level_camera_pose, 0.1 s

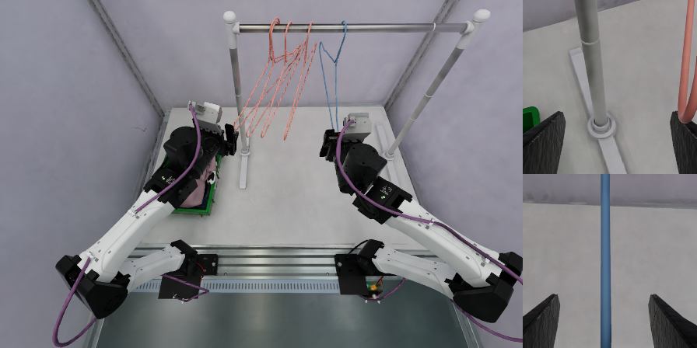R 192 511 420, 0 4 100, 100 -2 0, 48. L -121 512 447, 36 11 93, 93 1 -36, 58. Camera 847, -3 87 50, 100 4 0
R548628355500504600600498500048 L470628362536511593593501464058

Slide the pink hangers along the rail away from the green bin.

R548627355500503600600498500048 L470628362535511593593501464058
